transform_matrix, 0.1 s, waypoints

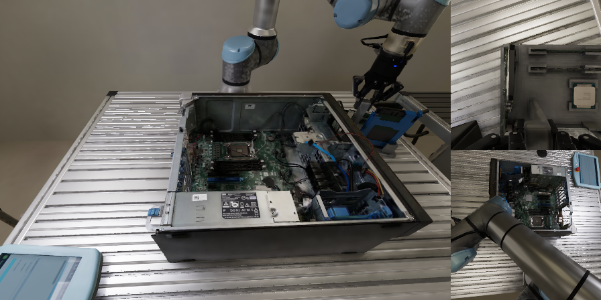R 239 395 127, -1 -1 -100, 33 94 -1, 30. Camera 765 -100 477, -69 6 -72, 6 100 3
matrix: -0.945 0.328 -0.005 0.239 0.328 0.945 -0.007 0.395 0.003 -0.009 -1.000 0.127; gripper: 0.030

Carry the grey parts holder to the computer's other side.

matrix: -0.944 0.330 -0.003 0.239 0.330 0.944 -0.007 0.395 0.001 -0.008 -1.000 0.167; gripper: 0.000
